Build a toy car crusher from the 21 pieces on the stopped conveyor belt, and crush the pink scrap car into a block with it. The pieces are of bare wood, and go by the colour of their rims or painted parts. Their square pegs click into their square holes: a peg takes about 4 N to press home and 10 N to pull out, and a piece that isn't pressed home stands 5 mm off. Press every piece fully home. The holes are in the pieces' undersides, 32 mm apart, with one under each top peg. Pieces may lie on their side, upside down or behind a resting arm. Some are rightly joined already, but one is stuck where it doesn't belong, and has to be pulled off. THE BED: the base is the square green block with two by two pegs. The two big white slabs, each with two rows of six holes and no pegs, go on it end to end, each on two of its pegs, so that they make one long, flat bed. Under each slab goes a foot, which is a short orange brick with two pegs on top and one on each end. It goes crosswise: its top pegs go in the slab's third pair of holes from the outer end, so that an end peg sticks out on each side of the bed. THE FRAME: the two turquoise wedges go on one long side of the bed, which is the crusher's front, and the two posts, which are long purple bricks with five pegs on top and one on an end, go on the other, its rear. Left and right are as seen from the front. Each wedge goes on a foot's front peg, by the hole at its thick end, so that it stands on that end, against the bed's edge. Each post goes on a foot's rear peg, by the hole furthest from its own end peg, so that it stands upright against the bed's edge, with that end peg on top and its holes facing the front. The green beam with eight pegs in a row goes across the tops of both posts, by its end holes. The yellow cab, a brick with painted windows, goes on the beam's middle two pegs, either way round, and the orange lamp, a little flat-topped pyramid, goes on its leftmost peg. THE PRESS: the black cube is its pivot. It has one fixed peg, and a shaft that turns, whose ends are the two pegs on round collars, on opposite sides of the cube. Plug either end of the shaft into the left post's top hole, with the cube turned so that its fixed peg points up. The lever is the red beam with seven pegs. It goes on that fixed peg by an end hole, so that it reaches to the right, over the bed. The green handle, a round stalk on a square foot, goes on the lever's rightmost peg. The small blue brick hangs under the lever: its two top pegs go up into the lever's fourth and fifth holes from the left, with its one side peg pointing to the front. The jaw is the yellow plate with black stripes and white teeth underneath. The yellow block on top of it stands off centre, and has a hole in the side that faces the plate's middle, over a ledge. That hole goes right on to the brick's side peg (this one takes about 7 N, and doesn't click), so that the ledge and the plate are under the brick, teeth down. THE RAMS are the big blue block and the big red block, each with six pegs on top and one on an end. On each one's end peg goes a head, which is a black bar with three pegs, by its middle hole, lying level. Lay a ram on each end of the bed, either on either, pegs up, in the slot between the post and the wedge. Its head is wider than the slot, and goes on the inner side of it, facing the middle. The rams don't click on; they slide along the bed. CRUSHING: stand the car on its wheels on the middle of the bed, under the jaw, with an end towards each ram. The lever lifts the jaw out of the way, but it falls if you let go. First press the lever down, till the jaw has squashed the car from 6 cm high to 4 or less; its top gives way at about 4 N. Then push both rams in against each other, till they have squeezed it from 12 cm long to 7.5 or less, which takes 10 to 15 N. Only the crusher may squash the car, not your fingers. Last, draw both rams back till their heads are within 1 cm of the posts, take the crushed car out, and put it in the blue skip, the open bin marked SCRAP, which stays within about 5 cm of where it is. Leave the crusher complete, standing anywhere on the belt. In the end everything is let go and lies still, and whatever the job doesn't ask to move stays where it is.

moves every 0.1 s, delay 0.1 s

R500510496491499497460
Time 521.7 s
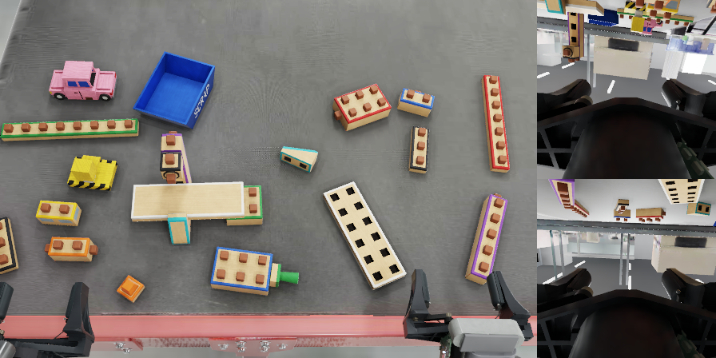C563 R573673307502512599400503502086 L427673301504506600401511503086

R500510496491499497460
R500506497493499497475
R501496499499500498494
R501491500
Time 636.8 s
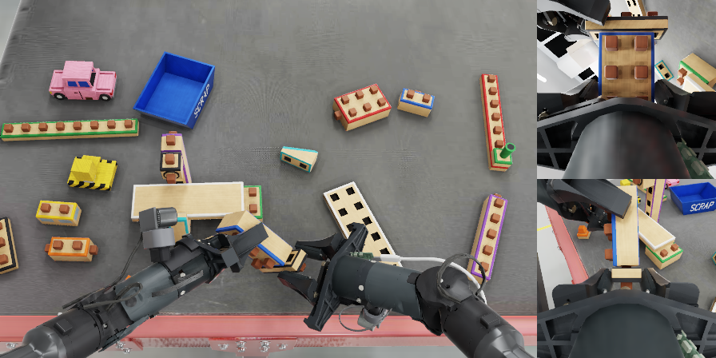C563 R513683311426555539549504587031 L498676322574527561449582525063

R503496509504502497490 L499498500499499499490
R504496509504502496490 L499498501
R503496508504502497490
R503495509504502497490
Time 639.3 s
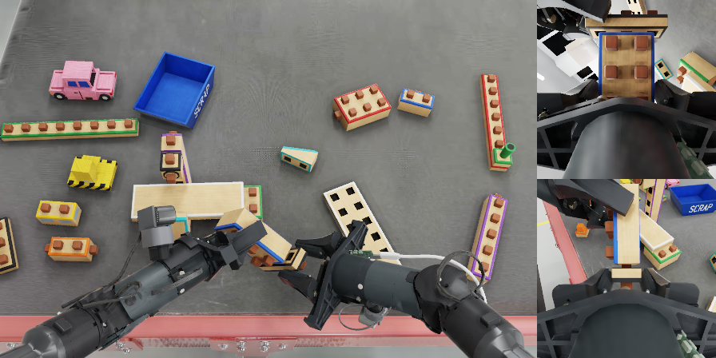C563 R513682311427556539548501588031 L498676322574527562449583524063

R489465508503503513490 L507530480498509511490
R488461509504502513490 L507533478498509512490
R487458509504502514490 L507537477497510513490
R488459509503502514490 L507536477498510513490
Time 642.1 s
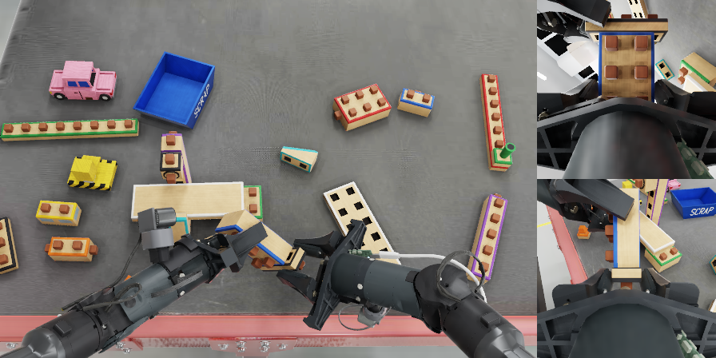C563 R512681311426555539547500588031 L498676322574527562450583525063

R504500505501503499490
R504500505501503499490
R504500506501503499490
R504500506501503499490
R504500506501503499515
R504500506501503499515
R503500505501503499512
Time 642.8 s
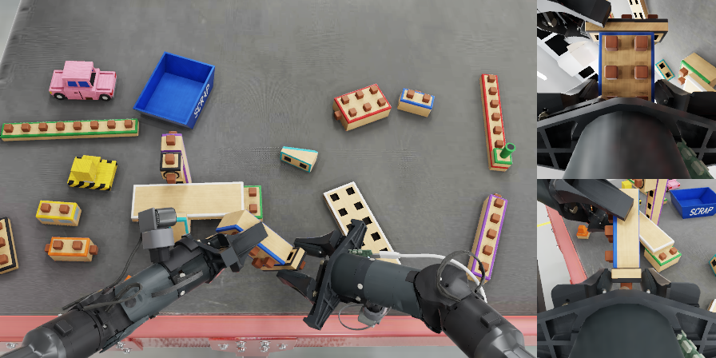C563 R513681312427555540548500588038 L498676321575526561451584524063

R502501502 L497501503
R502501501 L497501503
R502501501 L497500502
R502501501 L497500502
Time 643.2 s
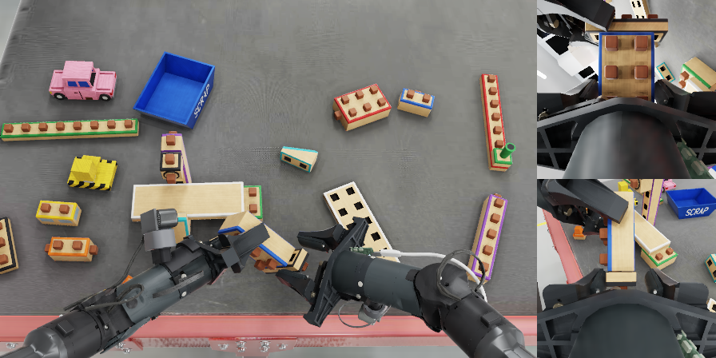C563 R513681312427555541549499587044 L499676321575526561452584523063

R502501501 L497501502
R501501501 L497501502
L497501502
R502501501 L497500502
R502501501 L497501502
R502501501 L497501502
R502501501 L497500502
R502501501 L497501502
R505498498 L497501502
R508495496 L497500502
R513489493 L497501502
R516486490 L497501502
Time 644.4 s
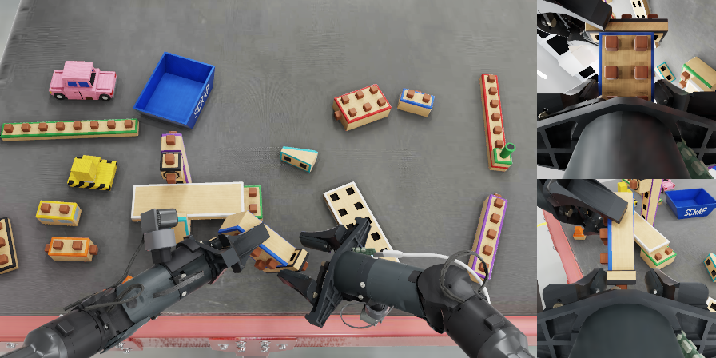C563 R514680312428555541549499587045 L499676321575526561452584524063

R517485489 L497502502
R517485489 L497502502
R515489490 L497502502
R513492491 L497502502
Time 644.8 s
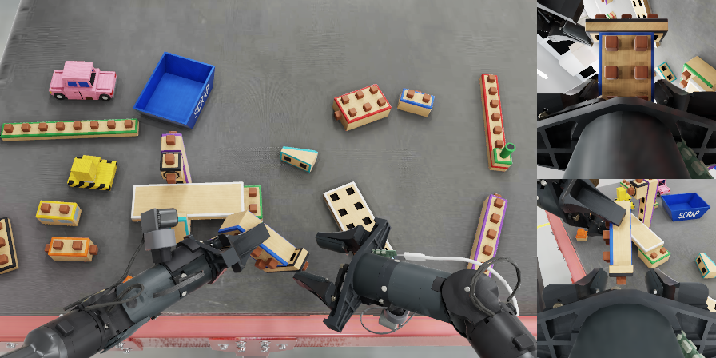C563 R520674309428555542550499587045 L499675321575526561452584524063

R507497494 L497502502
R503500497 L497502502
R501502499 L497502502
R501502500 L497502502
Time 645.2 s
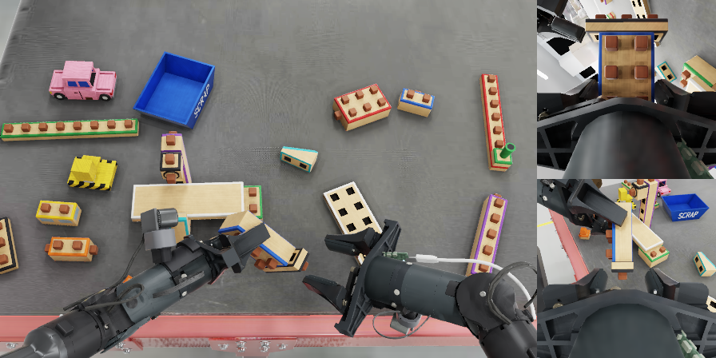C563 R522672308428555542549499587045 L499676321575526561451584525063

R501502500 L498501501
R501502500
R501502500
R501502500
R501502500
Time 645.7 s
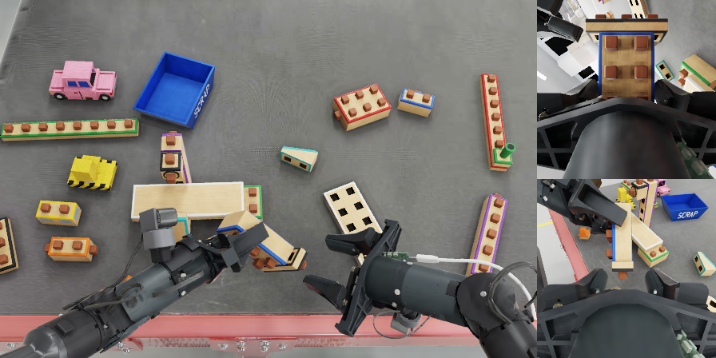C563 R522672308428555542549499587045 L498676321574527561450583524063

hold
R500502499
R500502499
R500502499
R498502502499498499540 L492497501499497500490
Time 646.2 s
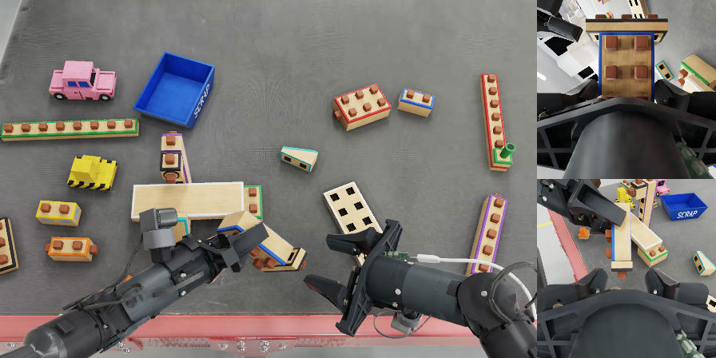C563 R522672308428555542549499587045 L498676321574527561450583524063

R497501504499497498540 L484494502498494499490
R496501507498496497525 L476495504495490499490
R495503508497495497506 L471497507492487499490
R494506508496495496500 L468502508488485500490
